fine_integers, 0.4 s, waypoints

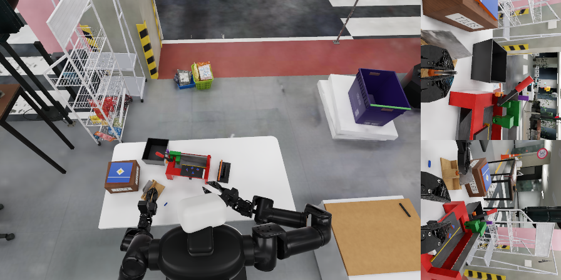R 368 -22 225, 61 76 -21, 78 -63 0, 30. L 407 294 101, 95 -5 -30, -5 -100 0, 5. Camera -113 -26 1424, 55 -2 -84, -4 -100 0
36777,-2194,22468,-18854,-9086,-15319,3017,40707,29440,10117,25066,-608,18365,476

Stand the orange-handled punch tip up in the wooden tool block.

36771,-2186,22477,-18866,-9087,-15313,2972,40696,29420,9683,25071,-616,18368,0
